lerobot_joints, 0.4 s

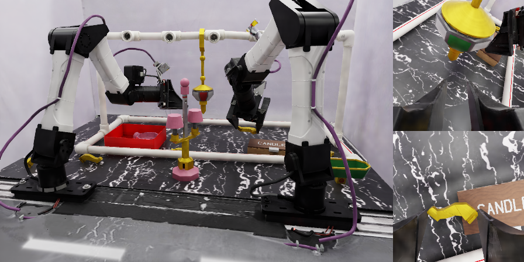R joints 28 98 59 -14 28 37, 386 -173 84, 70 -18 -70, -29 -96 -5, 71. L joints -14 113 55 51 52 -14, 424 59 143, 42 -91 -7, -85 -41 33, 31. Camera -589 -155 383, 94 15 -31, 16 -99 0
{"right_j1.pos": 28.0, "right_j2.pos": 97.8, "right_j3.pos": 58.9, "right_j4.pos": -14.0, "right_j5.pos": 28.2, "right_j6.pos": 36.7, "right_grip.pos": 77, "left_j1.pos": -13.9, "left_j2.pos": 112.7, "left_j3.pos": 54.8, "left_j4.pos": 51.4, "left_j5.pos": 51.5, "left_j6.pos": -14.2, "left_grip.pos": 33}

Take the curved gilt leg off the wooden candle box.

{"right_j1.pos": 34.5, "right_j2.pos": 90.1, "right_j3.pos": 41.4, "right_j4.pos": 22.6, "right_j5.pos": 5.2, "right_j6.pos": 17.5, "right_grip.pos": 62, "left_j1.pos": -17.3, "left_j2.pos": 101.6, "left_j3.pos": 52.8, "left_j4.pos": 12.9, "left_j5.pos": 43.8, "left_j6.pos": -29.3, "left_grip.pos": 32}
